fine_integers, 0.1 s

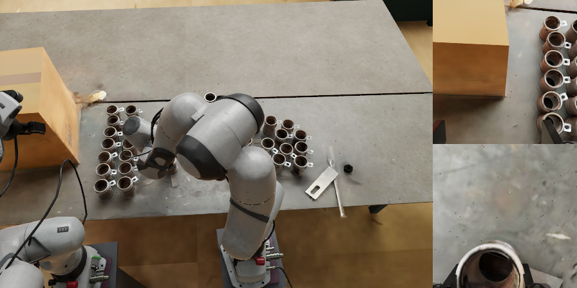R 363 -39 72, 13 -22 -97, -86 -50 0, 55. L 346 370 383, 46 1 -89, 3 -100 1, 88. Camera -279 -165 1193, 53 -6 -84, -12 -99 0
36287,-3893,7249,25938,-14920,3440,5513,34627,36990,38284,-30497,-450,-7483,8838

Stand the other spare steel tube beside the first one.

36343,-3881,9643,25868,-14916,3462,1531,34626,36987,38286,-30498,-450,-7482,8840
